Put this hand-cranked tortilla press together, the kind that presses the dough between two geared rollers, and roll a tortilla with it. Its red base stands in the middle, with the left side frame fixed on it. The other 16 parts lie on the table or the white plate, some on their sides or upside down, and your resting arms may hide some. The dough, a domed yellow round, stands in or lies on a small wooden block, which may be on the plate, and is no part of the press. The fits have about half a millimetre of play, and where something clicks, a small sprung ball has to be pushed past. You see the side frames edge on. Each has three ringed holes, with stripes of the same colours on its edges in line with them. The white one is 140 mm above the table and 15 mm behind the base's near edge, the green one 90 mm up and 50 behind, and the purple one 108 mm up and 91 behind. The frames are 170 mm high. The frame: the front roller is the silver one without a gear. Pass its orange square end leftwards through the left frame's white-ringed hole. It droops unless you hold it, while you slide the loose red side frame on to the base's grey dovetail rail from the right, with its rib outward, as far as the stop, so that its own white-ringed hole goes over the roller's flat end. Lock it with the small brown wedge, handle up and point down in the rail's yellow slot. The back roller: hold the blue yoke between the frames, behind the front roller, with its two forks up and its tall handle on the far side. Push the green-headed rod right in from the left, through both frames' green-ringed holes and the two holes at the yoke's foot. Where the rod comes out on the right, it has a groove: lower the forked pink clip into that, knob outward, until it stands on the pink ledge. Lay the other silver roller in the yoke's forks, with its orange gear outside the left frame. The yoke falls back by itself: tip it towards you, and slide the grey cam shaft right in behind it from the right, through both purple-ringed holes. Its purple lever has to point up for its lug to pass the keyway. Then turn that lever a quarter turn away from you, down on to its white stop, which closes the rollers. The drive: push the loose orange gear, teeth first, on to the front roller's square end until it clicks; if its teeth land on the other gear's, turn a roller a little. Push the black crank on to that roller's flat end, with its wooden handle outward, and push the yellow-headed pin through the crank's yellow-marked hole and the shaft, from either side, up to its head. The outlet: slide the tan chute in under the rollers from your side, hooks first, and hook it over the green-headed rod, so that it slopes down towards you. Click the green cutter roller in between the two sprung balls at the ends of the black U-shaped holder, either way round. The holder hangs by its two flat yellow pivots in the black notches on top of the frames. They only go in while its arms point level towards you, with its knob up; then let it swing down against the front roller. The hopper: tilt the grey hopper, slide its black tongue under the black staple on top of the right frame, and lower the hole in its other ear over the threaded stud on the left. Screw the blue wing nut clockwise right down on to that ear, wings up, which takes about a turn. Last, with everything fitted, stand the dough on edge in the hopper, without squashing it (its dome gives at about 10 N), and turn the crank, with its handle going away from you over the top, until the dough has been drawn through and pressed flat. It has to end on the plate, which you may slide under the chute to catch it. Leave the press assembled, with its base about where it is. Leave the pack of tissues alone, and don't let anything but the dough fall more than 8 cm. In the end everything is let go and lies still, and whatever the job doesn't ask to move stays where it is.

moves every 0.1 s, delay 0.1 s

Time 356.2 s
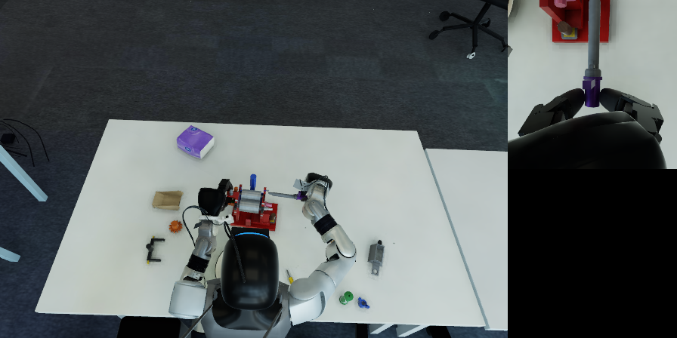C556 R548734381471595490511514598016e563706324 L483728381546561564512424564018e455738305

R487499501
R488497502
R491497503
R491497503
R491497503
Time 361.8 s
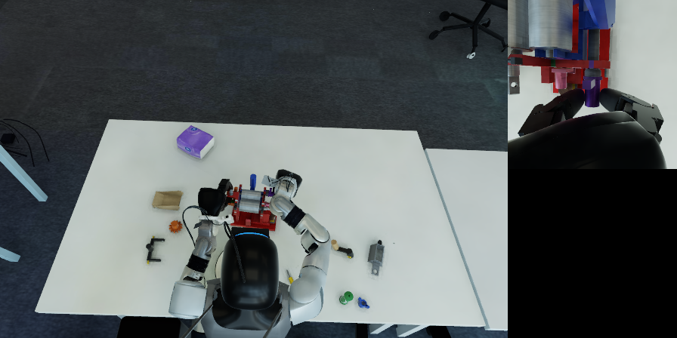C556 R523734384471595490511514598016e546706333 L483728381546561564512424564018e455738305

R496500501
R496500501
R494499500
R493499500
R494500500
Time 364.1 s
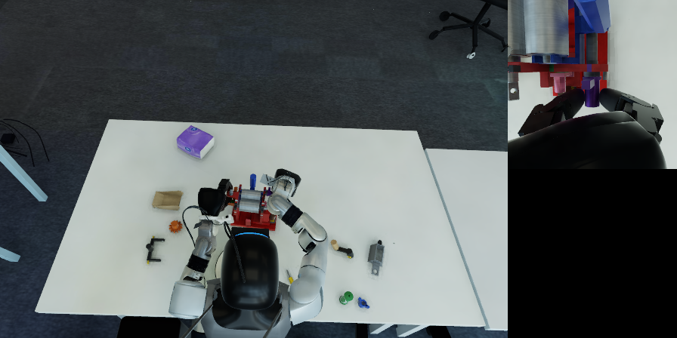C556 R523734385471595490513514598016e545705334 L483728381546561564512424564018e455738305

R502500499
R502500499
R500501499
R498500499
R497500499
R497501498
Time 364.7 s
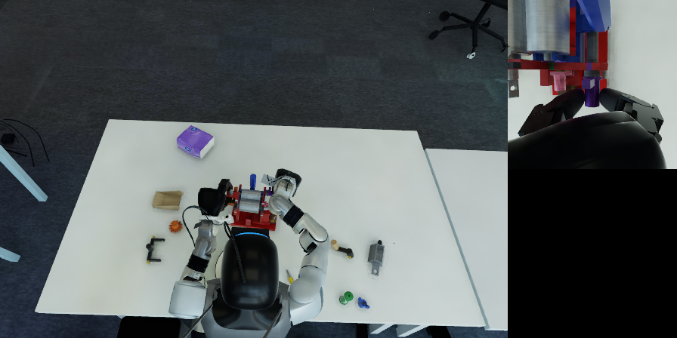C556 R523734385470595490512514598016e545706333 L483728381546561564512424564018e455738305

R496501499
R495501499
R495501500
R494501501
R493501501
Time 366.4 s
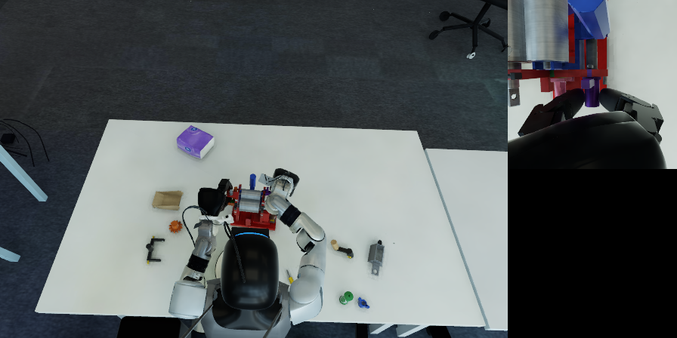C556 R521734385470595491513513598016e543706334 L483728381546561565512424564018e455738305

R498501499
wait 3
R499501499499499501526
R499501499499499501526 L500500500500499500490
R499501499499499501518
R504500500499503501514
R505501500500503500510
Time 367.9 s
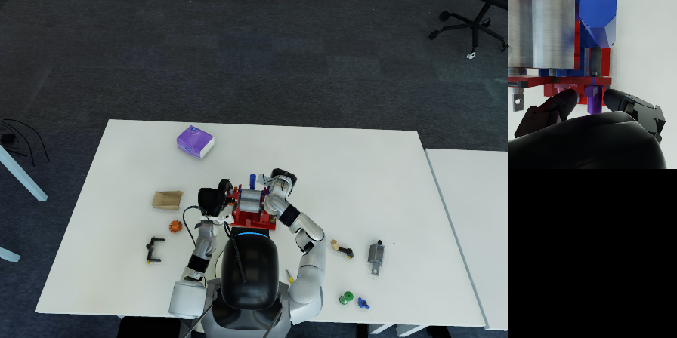C556 R519734385469595489509514599031e543706334 L483728381545561565511424564018e455738305

R506502500500503500505
R506502500500503500505
R506502500500503500505
R506502500499503500505
R506502501499503500505
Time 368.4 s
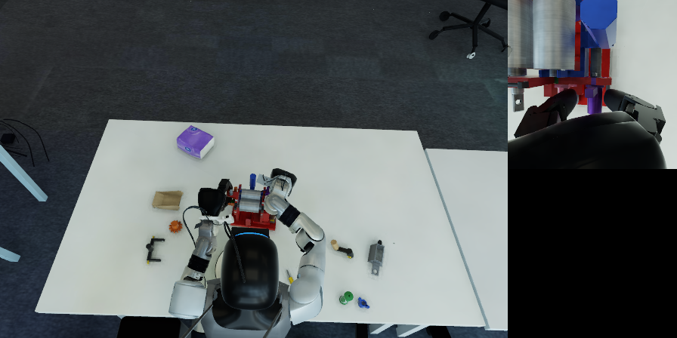C556 R519734385469595490510514599031e543706334 L483728381545561565511424564018e455738305

R506502501499503500505
R506502500499503500505
R505501500500502500505
R504501500500502500505
R504501500500502500505
R505501500500502500505
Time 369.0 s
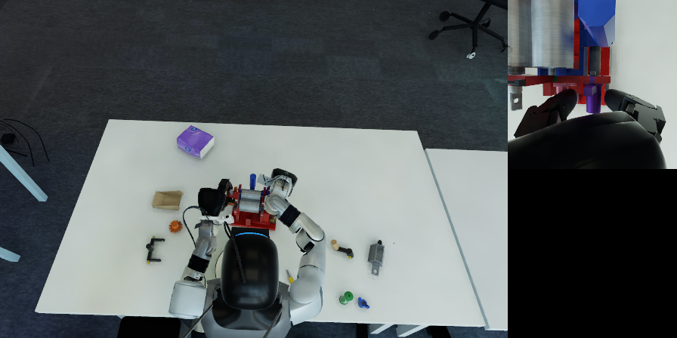C556 R519734385469594490510514598032e544705334 L483728381545561565511424564018e455738305

R507494501
R509488502
R513475503
R514466503
R513474502504499505505
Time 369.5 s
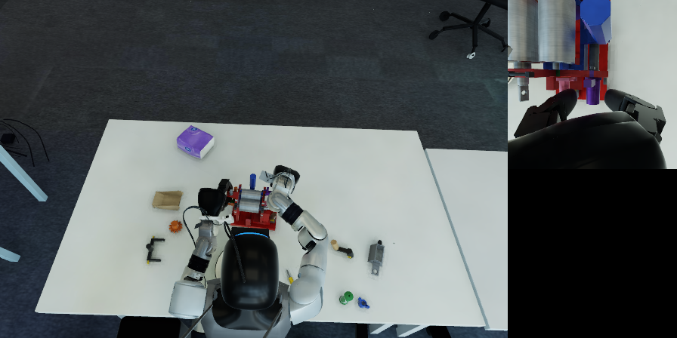C556 R522726386469595491510513599032e546704334 L483728381545561565511424564018e455738305

R510488501509497511505
R506497500514495515505
R505496501517494517505
R505496501519494517505
R505495502520494517505
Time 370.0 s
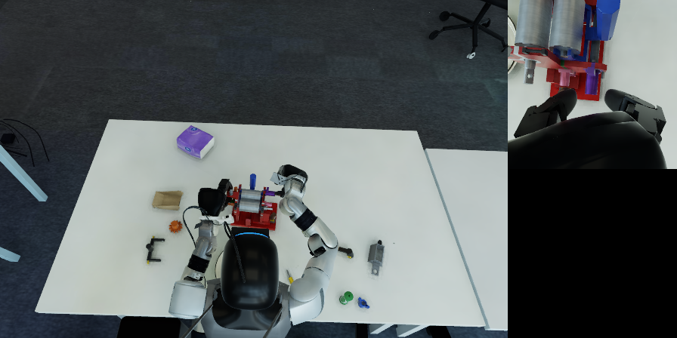C556 R525726385452588503502498600032e553710328 L483728381545561565511424564018e455738305

R505495502520494517505
R506497501519494517505
R505497500520494517505
R504498498519494518505
R504498497520494518500
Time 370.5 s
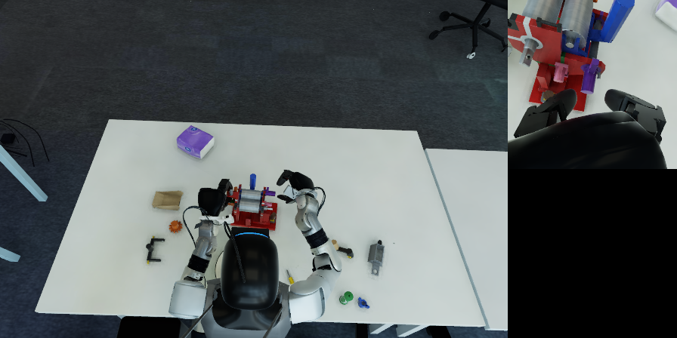C556 R527729385432571519497472596033e557723318 L483728381545561565511424564018e455738305

R506499497519494518500
R507502496518495517500
R506503496516496516500
R505501496513497512500
R505501497512497512500
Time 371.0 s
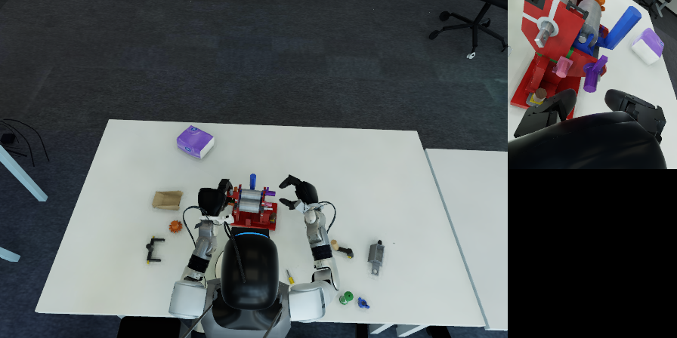C556 R529731383417547530500446584033e557731309 L483728381545561565511424564018e455738305

R506503496513497512500
R505504496511498512500
R505504497513498513500
R503504498515498515500
R502503498511498512500
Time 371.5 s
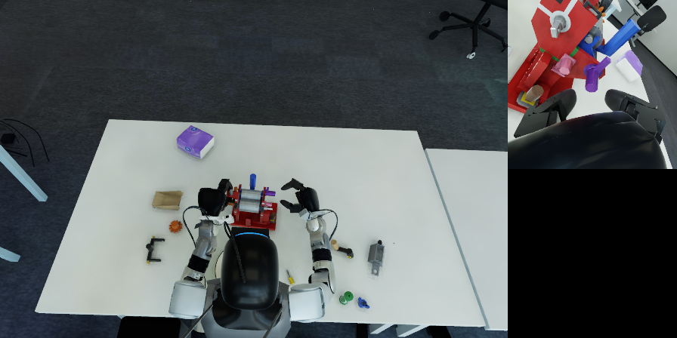C556 R530733383410528533506433574033e555732309 L483728381545561565511424564018e455738305

R503501497506499506500
R504499498
R502498500
R502498500
R502498500
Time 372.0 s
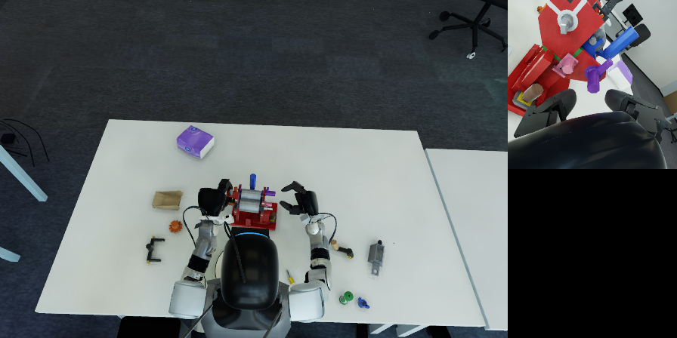C556 R530734382408522533508429570033e553732311 L483728381545561565511424564018e455738305

R502499500
R502499500
R502499500
R502499500
R502498500
R502499500
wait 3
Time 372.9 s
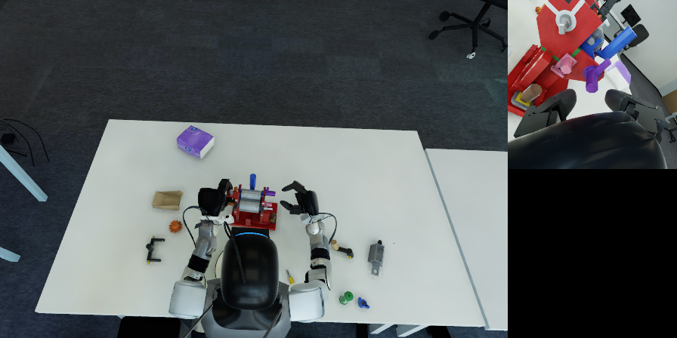C556 R530734383408521534509429570033e552732311 L483728381545561565511424564018e455738305

R494501502
R487503504
R485504505
R486505505
R488505504
R489505503
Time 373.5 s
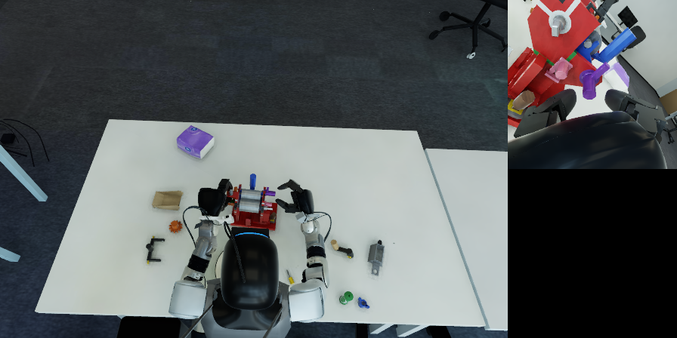C556 R526734384408519534511429570033e550733312 L483728381545561565511424564018e455738305

R491504502
R490504502
R490504503
R490504503
R494503501
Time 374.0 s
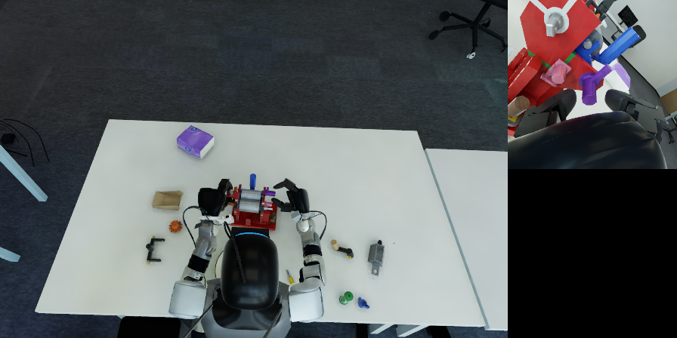C556 R522735386408520535511429570033e549732313 L483728381545561565511424564018e455738305

R495502500
R497501500
R497501499
R497501499
R497501499
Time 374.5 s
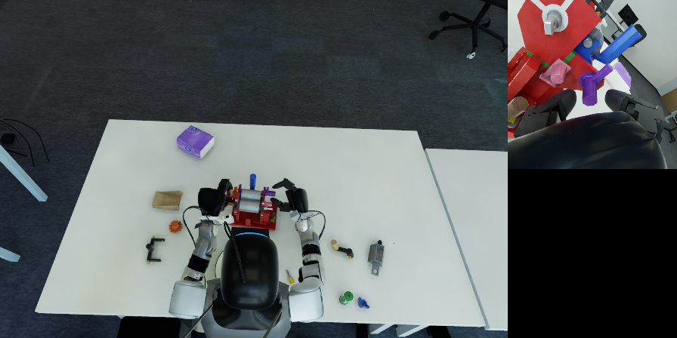C556 R522735386408520535511429570033e548732314 L483728381545561565511424564018e455738305

R497501499
R497501499
R497501499
R497501499
R497501499
R497501499
R497501499
R498501500
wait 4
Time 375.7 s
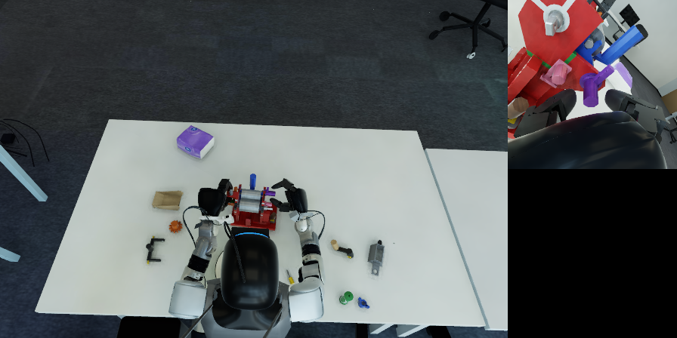C556 R521736386408521534510429570033e548732314 L483728381545561565511424564018e455738305

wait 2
R500500500500500500465
R500500500500500500465
R500500500500500501476
R500499500500500501489
R500499500500500500489
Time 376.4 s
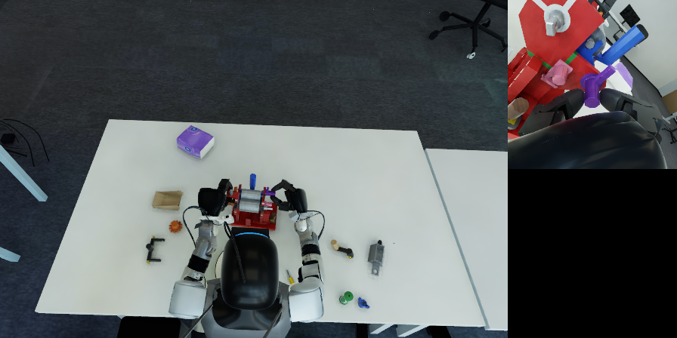C556 R521736386408521534510430570016e548733314 L483728381545561565511424564018e455738305

R500499500500500500489
R499500500493500502490
R499501500485500504490
R499501500479499504490
R499501499477499504490
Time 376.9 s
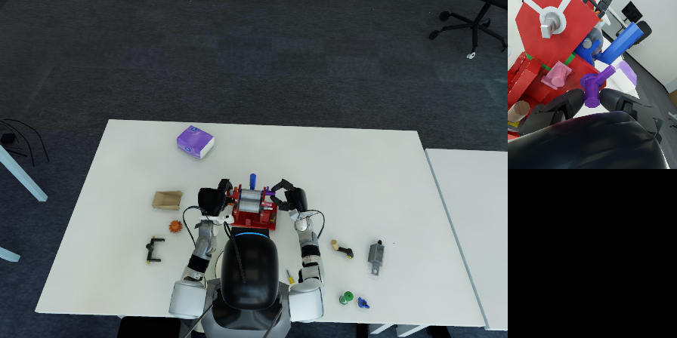C556 R521736386408523531511439578016e548733312 L483728381545561565511424564018e455738305

R498501498477499504490
R499501498477500504490
R499501498477500504490
R499501498476500504490
R499501498477499505490
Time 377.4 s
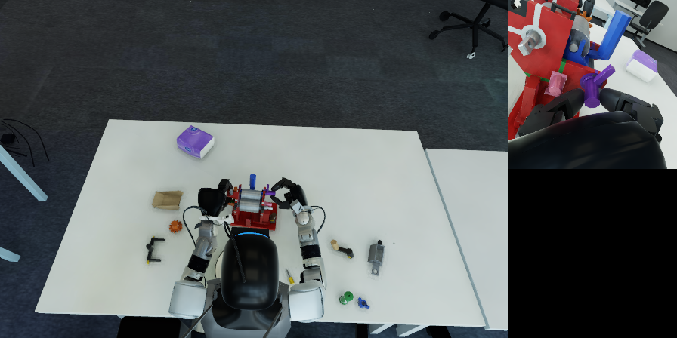C556 R521736386407528523514468594016e549733312 L483728381545561565511424564018e455738305

R499501498477499507490
R498500498478499508490
R499501497478499509490
R499501497478499509490
R498500497478499509490
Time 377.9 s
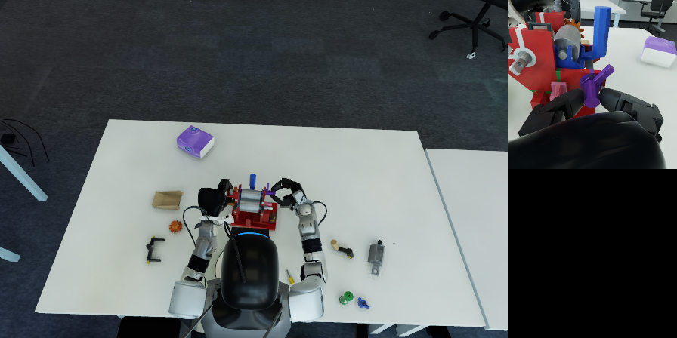C556 R521736385404524515515500599016e550730316 L483728381545561565511424564018e455738305

R499500497478500509490
R499500497478501510490
R499500497478501510490
R498499498478501510490
R499500498478501509490
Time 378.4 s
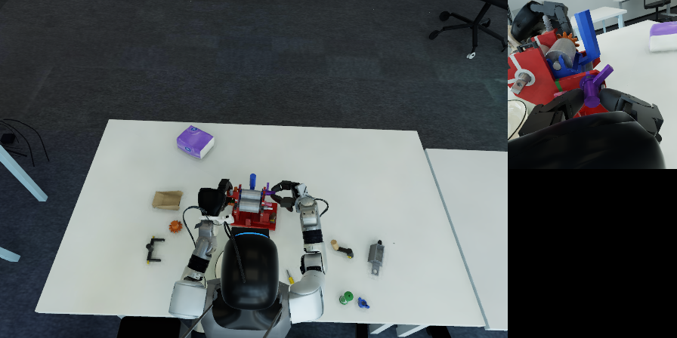C556 R521736385402517510515532594016e549725322 L483728381545561565511424564018e455738305

R499500497478501509490
R499499497479502509490
R498498498479502510490
R499499498478503510490
R498498498478503509490
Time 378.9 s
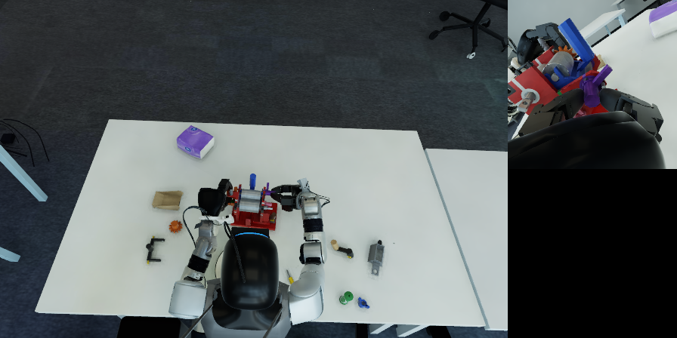C556 R521736384401508510513563577016e547717328 L483728381545561565511424564018e455738305

R499499498478502507490
R499499498478501506490
R499499498486500505490
R498498499494500503490
R499499499
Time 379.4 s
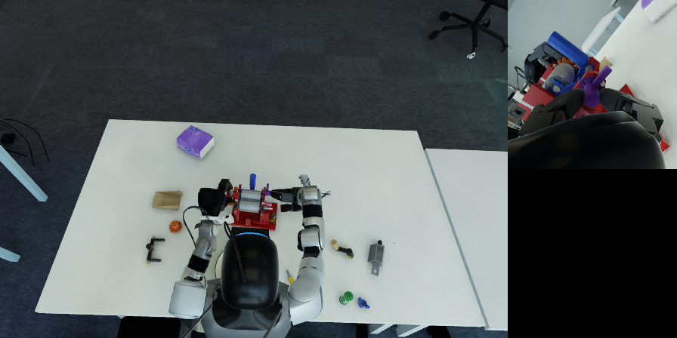C556 R521736384401505511510578561016e546709332 L483728381545561565511424564018e455738305

R499498499
R498498499
R499498499
R499498499
R498499499
R499498499
R499499499
hold
R499498499
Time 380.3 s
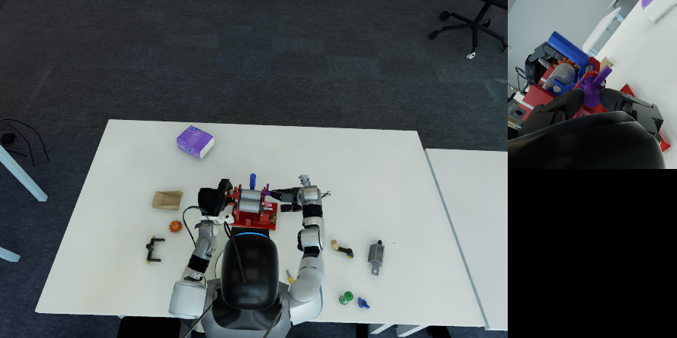C556 R521736384401505511511578561015e546709333 L483728381545561565511424564018e455738305

R499499499
R499499499499499502527 L500500500500500500525
R499499499499499502527 L500500500500500500525
R499499499499500501520 L500500500500500500518
R499499500500500500514 L500500500500500499513
R499498501501500500510 L500500500500500499509
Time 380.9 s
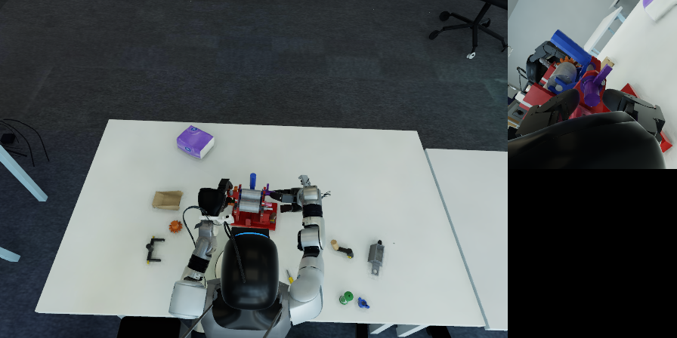C556 R520736384401504511510579561029e545709333 L483728381545561565511424564030e455738305

R500499500500500501508 L500499500500500499507
R500498500500500501506 L500499500500500500506
R500499500500500501506 L500499500500500500506
R500499500500500501505 L500499500500500500505
R500498500500500501505 L500499500501500499505
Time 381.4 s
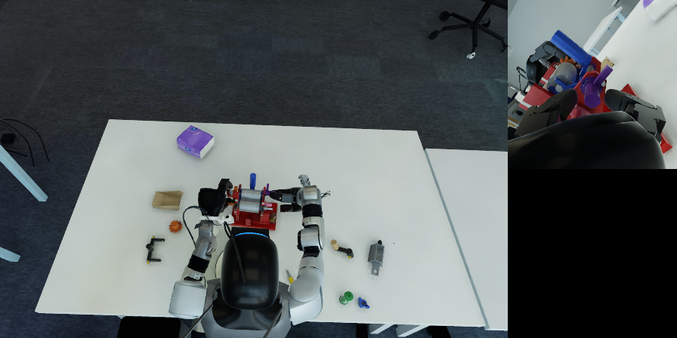C556 R520736384401504510510579561031e545709333 L483729381546562564512424564032e455739305

R500499500500500501505 L499499500501500499505
R500499500500500501505 L500498500501500499505
R500499500500500501505 L500498501500500500505
R500499499499500501505 L499499501
R500499499499500501505
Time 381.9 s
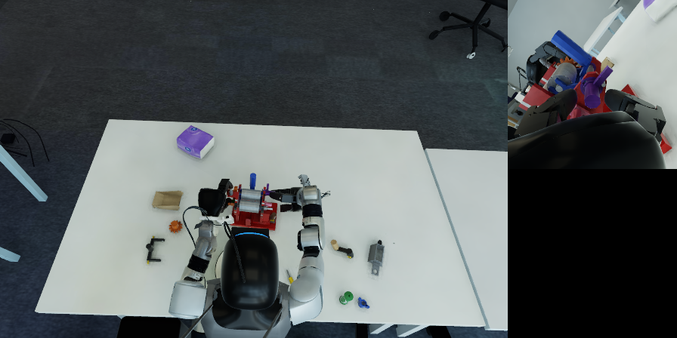C556 R520736384401504510509578561032e545709333 L483729381546562564512424564033e455739305

L499498501
L499498501
L499498501
L500498501
L500498501
L500498501
hold
R507499500 L495495498
R514499499 L489493494
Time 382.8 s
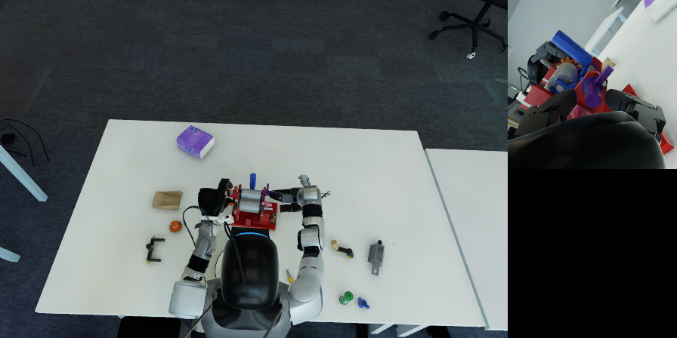C556 R520736384401503510509579560032e546708332 L483728381545562564512425564033e454738304

R528499498 L480488489
R536499497 L475484485
R527500498 L482487489
R518500496506495497515 L478490489496501495513
R512498494511489496515 L470495487491503492513
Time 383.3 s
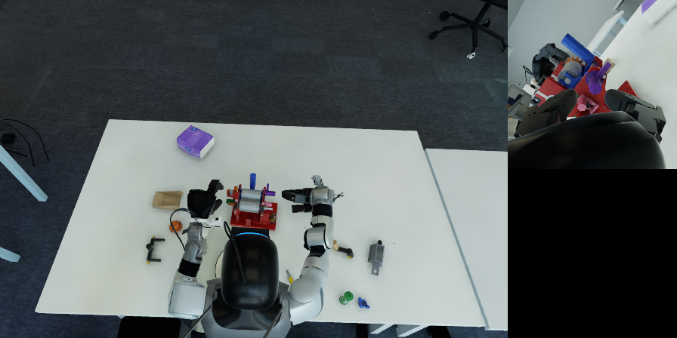C556 R531735383400501510507578562034e551706331 L474724376546562563511425565035e449738301

R508497495511490497512 L475496489492502493512
R506494493510491496509 L474500489492501494509
R506493490510491496507 L470506488490501496507
R508490487512490496506 L461510486487500496506
R503492491508492498505 L474504491492500497505
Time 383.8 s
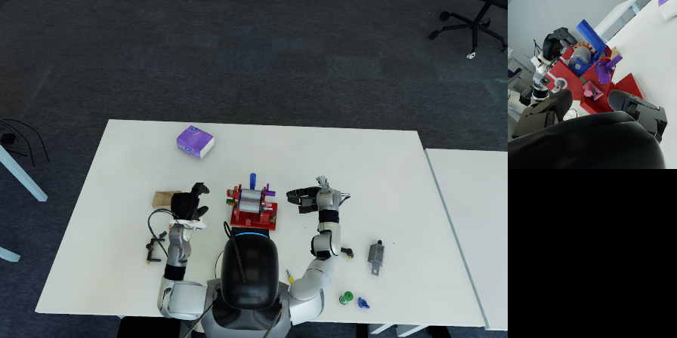C556 R536733379400507496502567574042e557709327 L461726371552568551508436577041e442736297

R503489488510492497505 L473507490490498498505
R506486483512491496505 L468510488488497501505
R507486481512491496505 L467512487487496502505
R506483476514490495505 L469510488486494503505
R509481471516489494500 L469510489484491505505
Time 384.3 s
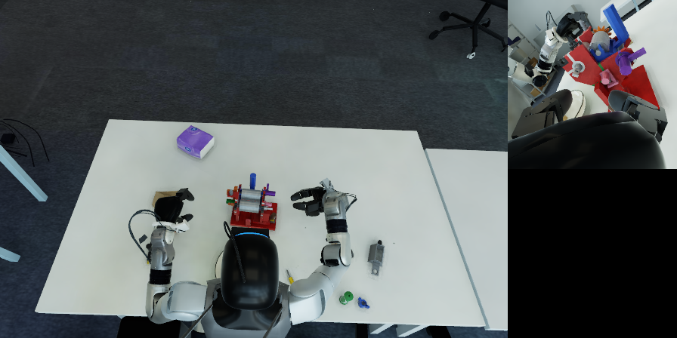C556 R539728370403518484497555584043e565712319 L449730366549578539506453588041e436733293

R508484477513492495500 L475507492488492504505
R508484477513492495500 L479507493489491505500
R512486472514492493500 L479508494488490507500
R513488476513494494500 L481506495490491507500
R513488476514492493500 L484507496490490507500
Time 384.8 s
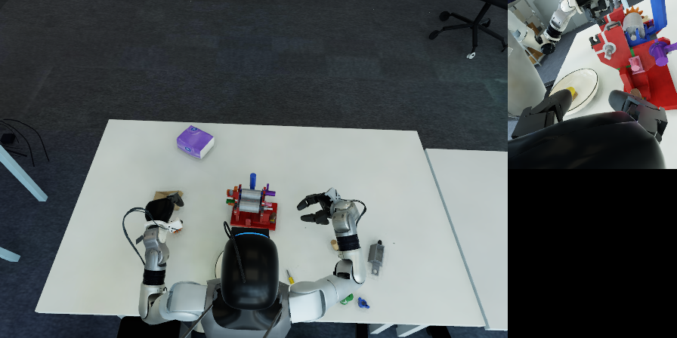C556 R543725359408530477491543590043e571713309 L442733363540587529499468595042e433731293

R518491474515492491500 L485508497490489508500
R518492477513494491500 L486506498491490508500
R519493479514494490500 L487508499491489508500
R525497478514494488500 L487509500490488510500
R523498482512495489500 L488508500492489509500
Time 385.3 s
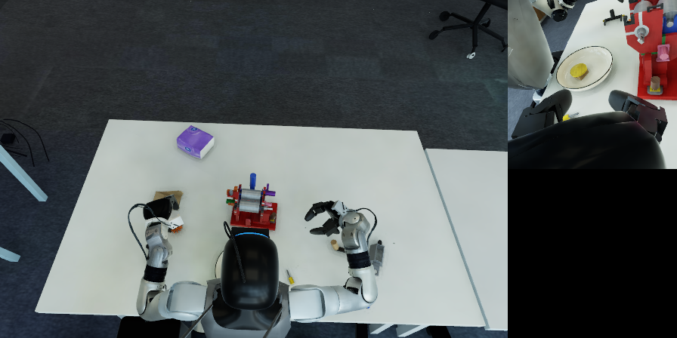C556 R551725347416547471485530594043e576713296 L439736363526594520489482598042e432729296

R526499486513495487500 L488509499491488509500
R533504487512495484500 L488511499490487509500
R531505488510497486500 L489508500492488508500
R534506493510497485500 L489510500492488509500
R537510494509497483500 L489511500492486510500
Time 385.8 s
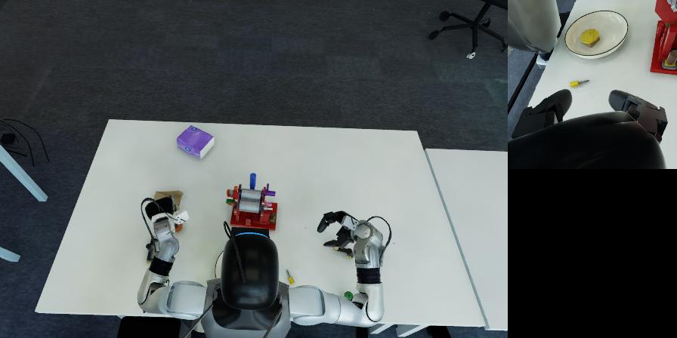C556 R560727342428563472481521596043e577713288 L437740363516598511478492597042e432728301

R533510494507498485500 L490509500493488509500
R535511497505497484500 L490509500493487510500
R539513500505497481500 L492511499491485510500
R533511500504498484500 L492509500494487509500
R530511501502498484500 L492505499497492506500
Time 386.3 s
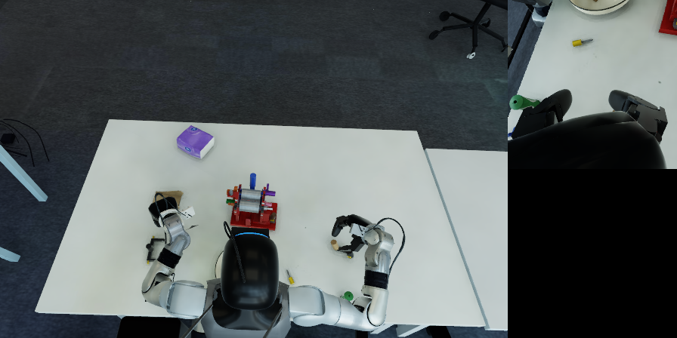C556 R573733341446580472479519596043e577712286 L436744364502600501463500593042e434728306

R529510502501498483500 L493501498499496503500
R529510502501498484500 L494498500500498502500
R525510501500498484500 L494498500501498502500
R521509502499498486500 L494498500501498502500
R519507501499499486500 L494498500501498502500
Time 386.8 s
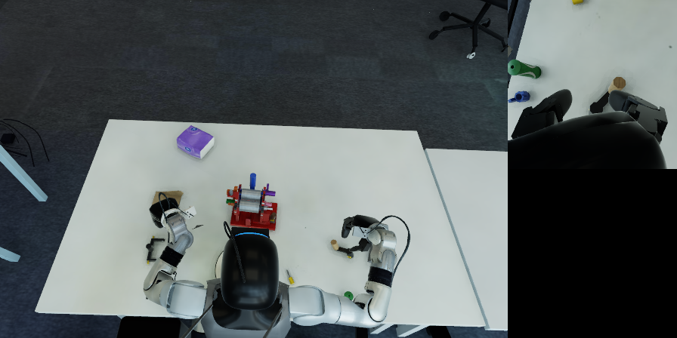C556 R582737342466589470477523595043e578710288 L436745363501600499461502592042e435728307

R516506500499499489500 L494498500501498502500
R513504499499500492500 L494498500501498502500
R511503500499500491500 L494498500501498502500
R510504499499500490500 L494498500
R510505499499499488500 L496498500
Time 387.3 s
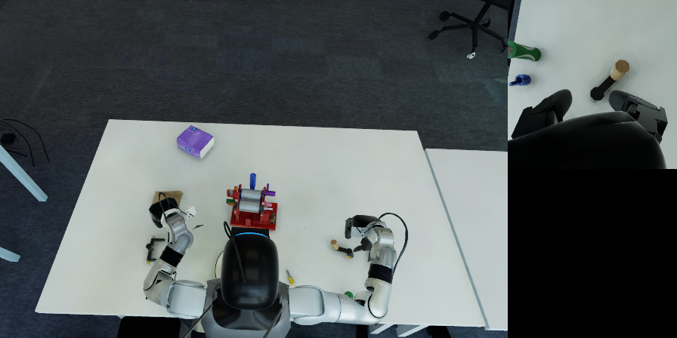C556 R585741343478592467478528593043e578709290 L435745363500600499461501592042e435728307

R509505500498499487500 L497499500
R509503499499500490500 L498499500
R507500499500501494500
R506498499501501497500
R506497499
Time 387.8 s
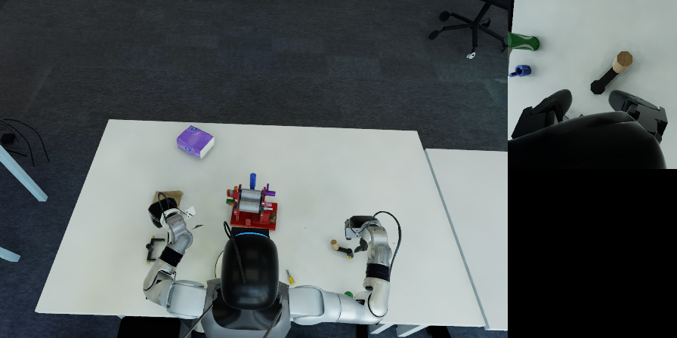C556 R586743343488593465478532592043e578709290 L435745363500600500460500592042e435728307

R506497498
R506497499
R506497499
R506497499
R506497499
R506497499
R506497499
R506497499
R506497499
R505497499
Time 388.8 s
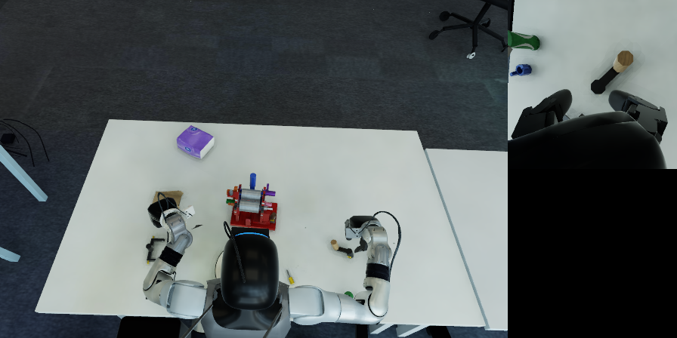C556 R587742343489593464478533592043e578709290 L435745363500600500460500592042e435728307

R503498499
R502499500
hold
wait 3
L500508500
L500515500
